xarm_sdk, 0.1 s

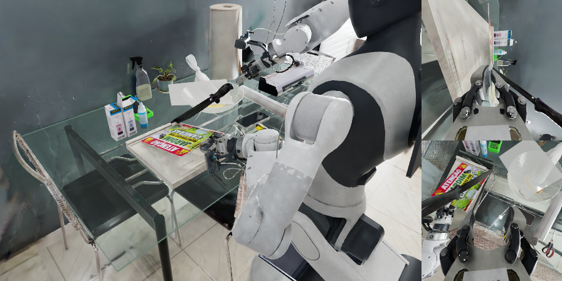R 411 41 296, 68 30 -67, 40 -92 0, 67. L 382 268 120, 91 34 -25, 27 0 96, 2. Camera -252 825 727, 60 -56 -57, -69 -73 0
right.set_servo_cartesian([411.1, 40.9, 296.0, -179.7, -47.7, 23.2])
right.set_gripper_position(449)
left.set_servo_cartesian([382.0, 267.6, 119.9, 104.8, -5.0, 109.3])
left.set_gripper_position(15)

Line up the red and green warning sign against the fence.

right.set_servo_cartesian([411.2, 40.9, 296.0, -179.8, -47.8, 23.3])
right.set_gripper_position(444)
left.set_servo_cartesian([383.8, 269.0, 109.4, 105.8, -5.6, 109.7])
left.set_gripper_position(0)
